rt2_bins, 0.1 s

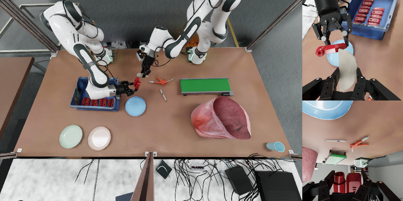R 446 -123 231, -41 77 -49, -88 -48 -1, 64. L 360 -54 282, 36 -40 -84, -91 -34 -23, 40. Camera 869 24 1056, -34 -1 -94, 0 100 -2

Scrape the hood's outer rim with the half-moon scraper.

0 128 128 128 128 128 128 186 128 139 119 126 133 142 255
